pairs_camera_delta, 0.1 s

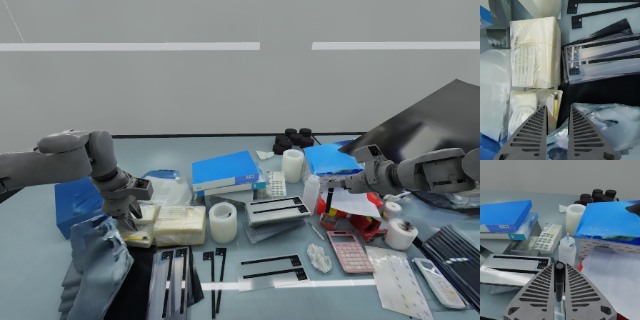R 338 90 712, -23 21 95, 96 -11 26, 17. L -355 213 662, -5 74 68, 6 68 -73, 40. Base. Camera 699, 0 -87 -50

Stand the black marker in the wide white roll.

R: position x=-26 y=-2 z=+1 rotation rx=+0.7 ry=-1.7 rz=-1.2 grip=-7 | L: position x=-2 y=-8 z=+3 rotation rx=+0.9 ry=-0.1 rz=+0.0 grip=+1 | base forward=+0 left=+0 turn_left=+0.0
